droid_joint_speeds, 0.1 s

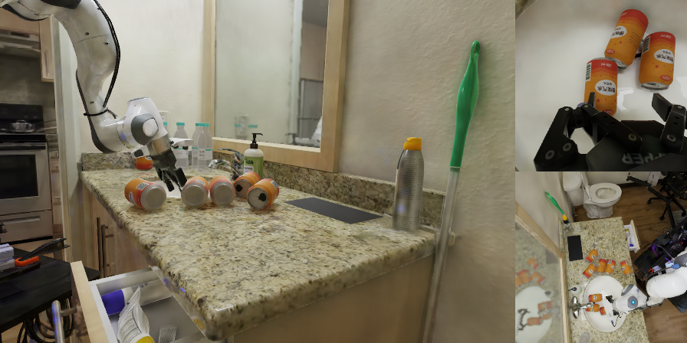R joints -11 34 -7 -125 -24 183 -150, 619 -164 -35, 38 -15 -91, -38 -92 0, 81. Camera -294 -838 211, 92 38 -15, 38 -92 3

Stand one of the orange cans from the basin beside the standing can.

[0.18, 0.30, -0.08, 0.19, 0.09, 0.07, 0.11, 0.04]
